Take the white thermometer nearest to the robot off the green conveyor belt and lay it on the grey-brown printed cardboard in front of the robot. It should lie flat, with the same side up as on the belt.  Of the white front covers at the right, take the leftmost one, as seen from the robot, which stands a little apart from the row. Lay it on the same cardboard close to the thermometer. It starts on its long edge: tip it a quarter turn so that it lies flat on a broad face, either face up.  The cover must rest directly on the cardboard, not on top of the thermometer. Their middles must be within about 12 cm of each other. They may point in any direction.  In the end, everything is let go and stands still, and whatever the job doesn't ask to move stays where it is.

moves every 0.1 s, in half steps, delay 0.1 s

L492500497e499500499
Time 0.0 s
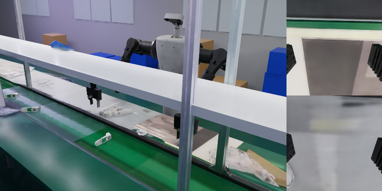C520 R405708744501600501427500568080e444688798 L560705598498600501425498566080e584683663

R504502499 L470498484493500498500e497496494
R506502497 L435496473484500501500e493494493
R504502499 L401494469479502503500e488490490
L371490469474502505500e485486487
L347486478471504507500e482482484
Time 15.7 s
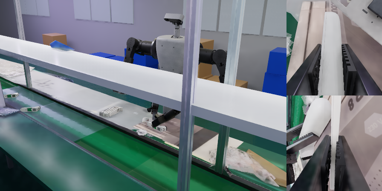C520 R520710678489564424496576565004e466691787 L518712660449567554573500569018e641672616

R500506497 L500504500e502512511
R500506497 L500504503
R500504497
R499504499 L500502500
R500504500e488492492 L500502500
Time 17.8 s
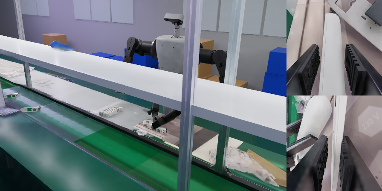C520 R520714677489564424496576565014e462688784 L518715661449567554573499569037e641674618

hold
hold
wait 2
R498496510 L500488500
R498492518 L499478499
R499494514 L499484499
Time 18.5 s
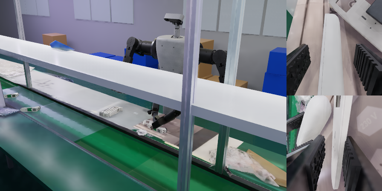C520 R520713678489564424496576564017e461688784 L518714661449567554573499569048e641674618

R498490513 L499482499
R498484515 L497476497
R497480514e481488488 L496472496
R498478513e478484482 L495472494
R495474507 L493474493
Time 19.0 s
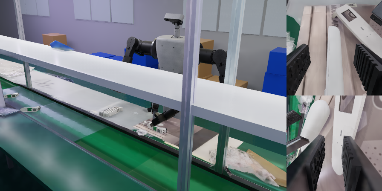C520 R520710683489564424496576565017e459687784 L518709660449567554573499569048e640672616

R497474506 L493474493
R497474503 L492474491
R497474500e485482478 L491474490
R499484499e487484482 L495484494
R497492497 L497494497
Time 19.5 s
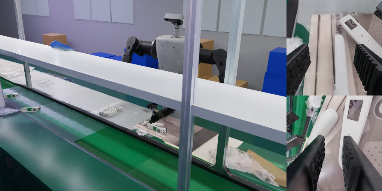C520 R518704684489564424496576565017e456684781 L516703658449567554573499569048e638670614

hold
hold
hold
hold
hold
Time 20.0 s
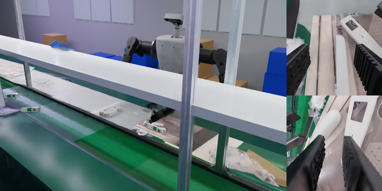C520 R518704684489564424496576564017e455683780 L516702658449567554573499569048e637669613

hold
hold
hold
hold
hold
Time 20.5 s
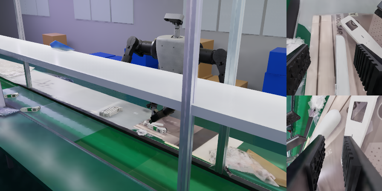C520 R518704684489564424496576565017e455683780 L516702658449567554573499569048e637669613

hold
hold
hold
hold
hold
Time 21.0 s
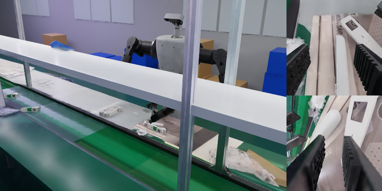C520 R518704684489564424496576565017e455683780 L516702658449567554573499569048e637669613

done
